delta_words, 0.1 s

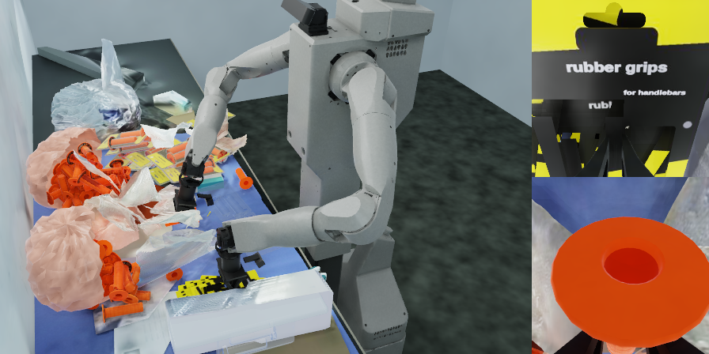R -313 1230 1533, -28 95 -14, 28 -6 -96, 30. L -106 1243 1201, 0 100 -1, 36 0 -93, 10. Base. Head 0 66. Camera 1316, 0 56 83, 100 0 0

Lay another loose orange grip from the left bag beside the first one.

R right 21 down 12 away 36 tipaway 1 tipright 1 close 12 L right 0 close 5 B500500499
